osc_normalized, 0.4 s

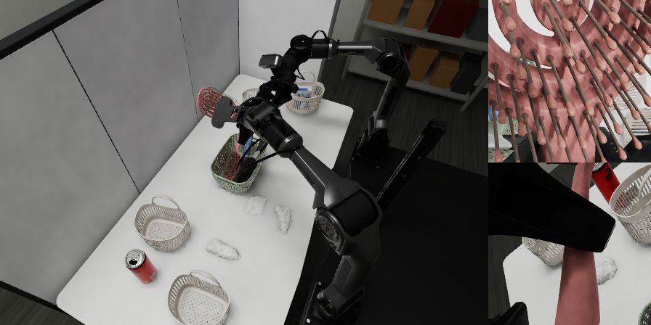R 346 -61 328, 21 91 -37, 79 -38 -48, 56. L 379 3 324, 45 -59 -67, -7 -77 63, 22. Camera 137 558 897, 25 -56 -79, -91 -41 0

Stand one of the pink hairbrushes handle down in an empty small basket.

[0.003, 0.000, 0.003, 0.000, 0.000, 0.000, -0.10, -0.003, 0.000, 0.000, 0.000, 0.000, 0.000, 1.00]
